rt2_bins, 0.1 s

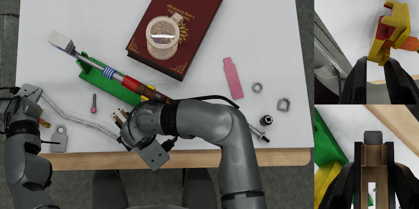R 211 34 90, 5 1 -100, -63 78 -2, 40. L 252 326 25, -9 13 -99, -35 -93 -9, 19. Camera 125 -11 952, 18 -1 -98, -4 -100 0

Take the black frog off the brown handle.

0 128 128 128 128 128 128 255 128 128 128 128 128 128 255
